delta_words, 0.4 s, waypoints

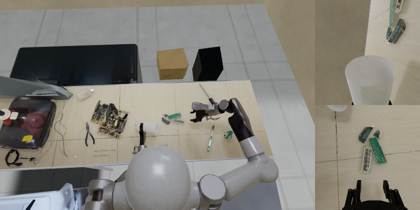R 241 1072 375, -60 79 6, 8 -2 100, 46. L -89 1108 307, -3 24 97, 17 96 -23, 62. Camera 1179, 1 92 39, 100 -1 0

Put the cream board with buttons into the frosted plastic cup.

R left 46 down 52 near 17 tipnear 1 cw 4 tipleft 3 open 1 L right 0 tipaway 0 close 40
